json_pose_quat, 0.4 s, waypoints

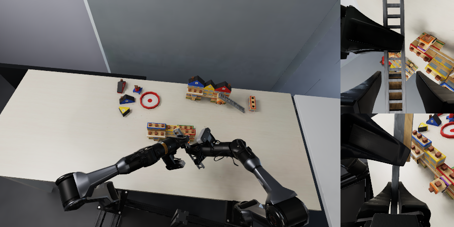R 210 -29 216, 13 83 -55, 85 -38 -37, 9. L 235 11 245, 62 -55 -57, -2 71 -70, 56. Camera -120 43 1056, 51 3 -86, 10 -99 3
{"right": {"position": [0.210, -0.029, 0.216], "rotation": [0.383, -0.779, -0.406, -0.284], "gripper": 0.009}, "left": {"position": [0.235, 0.011, 0.245], "rotation": [0.298, -0.131, 0.875, -0.357], "gripper": 0.056}}

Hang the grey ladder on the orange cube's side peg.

{"right": {"gripper": 0.000}, "left": {"position": [0.240, 0.009, 0.249], "rotation": [0.304, -0.134, 0.869, -0.366], "gripper": 0.055}}
